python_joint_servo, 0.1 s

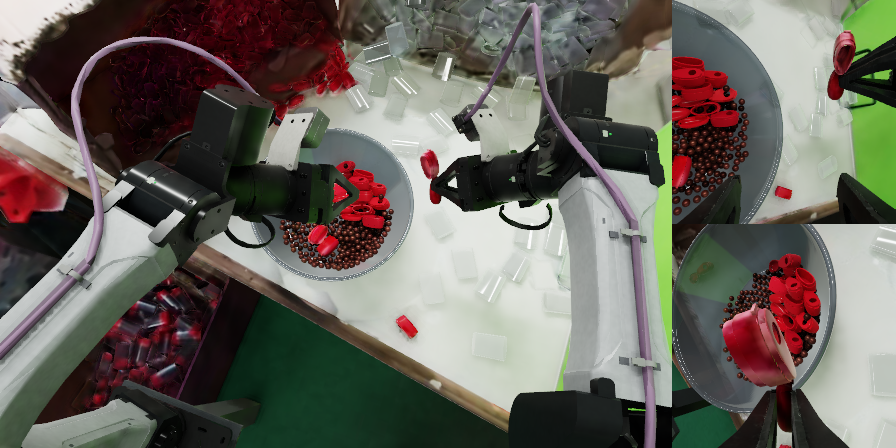R joints 9 126 124 -75 -38 -22, 446 -51 201, 8 63 -77, 61 -64 -47, 7. L joints -10 84 71 -36 29 -25, 370 81 239, 48 -58 -66, -12 -78 61, 50. Camera 153 1 752, 32 12 -94, 33 -94 -1
right.servo_j([0.166, 2.195, 2.161, -1.306, -0.660, -0.389])
right.gripper.move(0.007)
left.servo_j([-0.173, 1.467, 1.244, -0.628, 0.510, -0.430])
left.gripper.move(0.050)

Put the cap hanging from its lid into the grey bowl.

right.servo_j([0.252, 2.114, 1.904, -1.232, -0.969, 0.030])
right.gripper.move(0.000)
left.servo_j([-0.171, 1.464, 1.241, -0.604, 0.535, -0.427])
